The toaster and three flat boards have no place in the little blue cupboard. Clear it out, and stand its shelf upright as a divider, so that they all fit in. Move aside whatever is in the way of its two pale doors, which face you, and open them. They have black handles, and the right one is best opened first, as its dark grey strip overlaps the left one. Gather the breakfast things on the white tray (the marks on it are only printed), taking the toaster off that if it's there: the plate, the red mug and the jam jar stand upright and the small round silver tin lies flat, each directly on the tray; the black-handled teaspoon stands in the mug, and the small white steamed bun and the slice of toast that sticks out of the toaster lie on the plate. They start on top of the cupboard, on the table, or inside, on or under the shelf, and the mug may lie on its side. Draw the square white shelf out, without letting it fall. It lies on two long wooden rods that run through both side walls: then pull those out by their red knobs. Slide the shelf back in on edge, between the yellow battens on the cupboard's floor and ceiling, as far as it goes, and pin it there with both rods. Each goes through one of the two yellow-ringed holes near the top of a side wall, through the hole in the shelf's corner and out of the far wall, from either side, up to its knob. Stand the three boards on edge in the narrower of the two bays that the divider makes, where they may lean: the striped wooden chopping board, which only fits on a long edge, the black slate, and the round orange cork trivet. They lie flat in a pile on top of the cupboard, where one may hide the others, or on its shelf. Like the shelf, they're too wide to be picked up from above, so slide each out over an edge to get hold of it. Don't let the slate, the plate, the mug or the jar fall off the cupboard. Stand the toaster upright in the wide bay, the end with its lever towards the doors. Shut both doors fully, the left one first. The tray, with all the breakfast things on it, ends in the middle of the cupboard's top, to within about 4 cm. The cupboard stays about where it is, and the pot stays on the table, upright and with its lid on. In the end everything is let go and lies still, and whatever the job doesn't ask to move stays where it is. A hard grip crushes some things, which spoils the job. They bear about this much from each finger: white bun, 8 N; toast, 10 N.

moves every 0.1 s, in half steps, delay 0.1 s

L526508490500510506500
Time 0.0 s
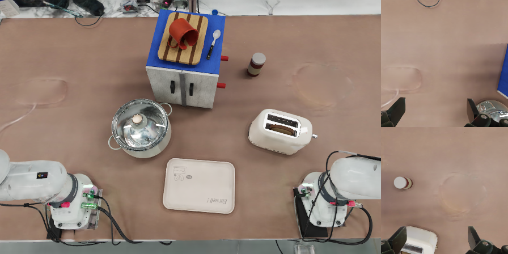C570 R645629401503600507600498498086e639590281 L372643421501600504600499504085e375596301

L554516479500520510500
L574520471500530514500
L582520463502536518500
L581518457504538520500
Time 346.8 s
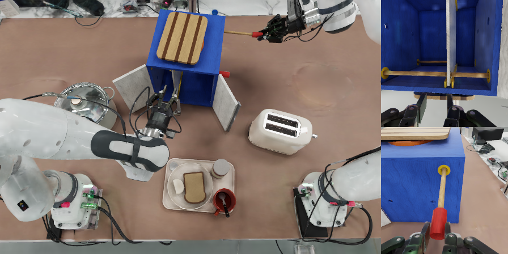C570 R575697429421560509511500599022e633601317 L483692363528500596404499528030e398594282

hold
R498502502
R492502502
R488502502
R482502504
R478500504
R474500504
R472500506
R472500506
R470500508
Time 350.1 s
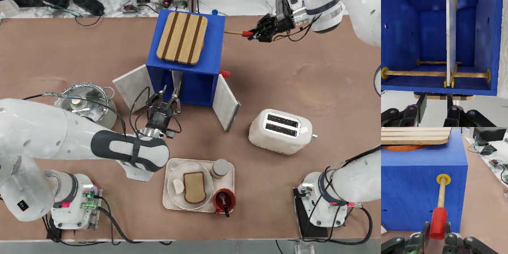C570 R565697430421560508510500599022e630603319 L483692363528500596404499528030e398594282

R506496500
R502498498
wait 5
R490498500
R478500502
R466500504
R456502505
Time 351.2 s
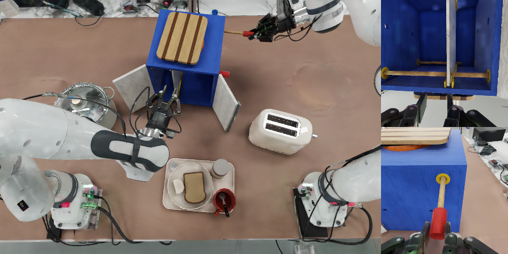C570 R565697430421560508510500599022e630603319 L483692363528500596404499528030e398594282

R460502508
R458504508
R458506508
R456508509498500502490
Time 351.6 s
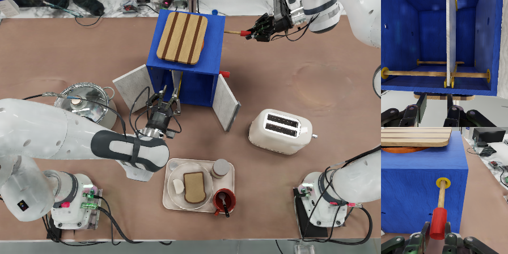C570 R562697431421560509510499599022e629603319 L483692363528500596404499528030e398594282

R460508508
R462510508
R462510508
R460508508
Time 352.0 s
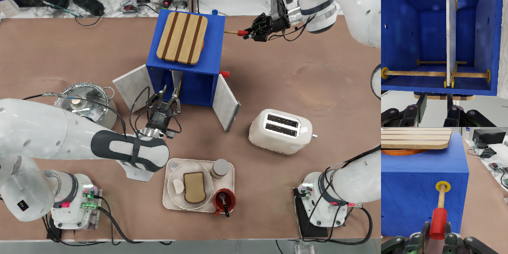C570 R559697431420559509510499599022e628604320 L483692363528500596404499528030e398594282

R458508510
R464508508
R468508508
R474508506
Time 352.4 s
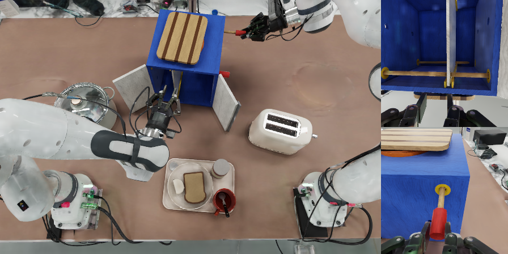C570 R557697431420559509510498600023e628604320 L483692363528500596404499528030e398594282

R476508506
R478508506
R478508506
R480508504
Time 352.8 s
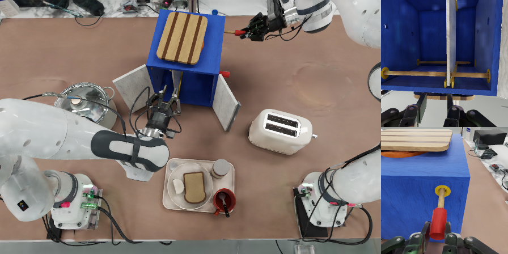C570 R556697432420559509510499600023e627604321 L483692363528500596404499528030e398594282

R488508504
R496508504
R504506502
R506506502
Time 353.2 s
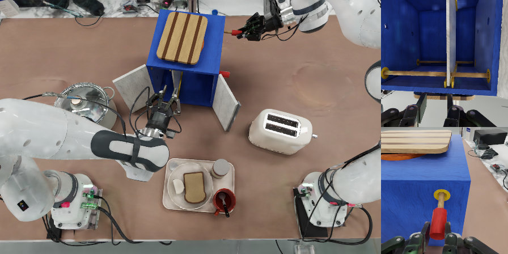C570 R553697432420559508510500599023e626605322 L483692363528500596404499528030e398594282

R508506500
R508506500
R508506500
R508506500
R508506500
R508506500
R508506500
R506506500
R506506500
R506506500
R506506500
R506506500
R504504500
R504500498
hold
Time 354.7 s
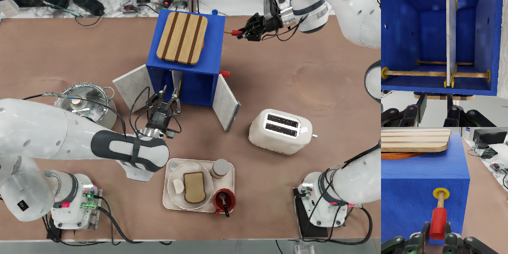C570 R554698432420559508510500599022e626605322 L482692363528500596404499528030e398594282

R502500498
R498498500500500496490
R496496500498502494490
R494496500498502494490
R494496500500502494490
R494496500500500494490
R494494500500500494490
R494494500500500494490
R494494500500500494490
R494494500
R494494500
R494494500
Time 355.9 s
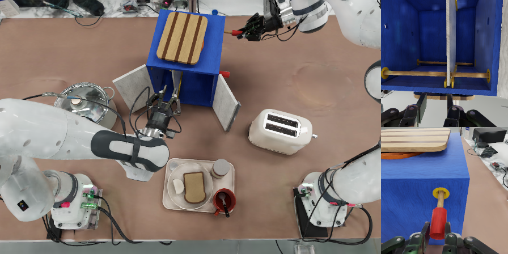C570 R554698432420560509511501599022e626605322 L482692363528500596404499528030e398594282

R494492496
R494492492500500498490
R494490488
R492488486500500500490
R492488486
R492488486
R492488486
R492488486
R492488486
R492488486
R492488486
R492488486
R494488488
R494490490500500498490
R494492492
R494492494498500496490
R494494496
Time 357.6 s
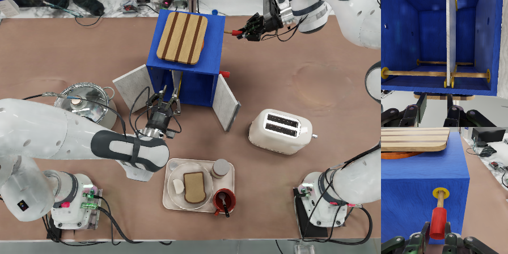C570 R554698432421561509512500599022e626605321 L482692363528500596404499528030e398594282

R494496500498500494490
R494496500
R494496500
R494496500
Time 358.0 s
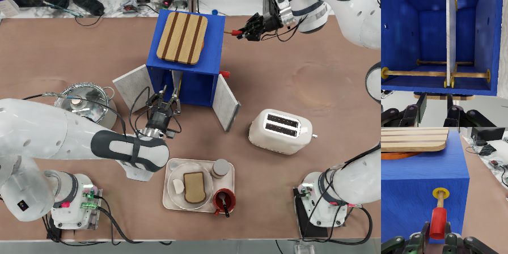C570 R553698432422561510513501599022e626605321 L482692363528500596404499528030e398594282

R496496500
R496498500
R496498500
R496498500
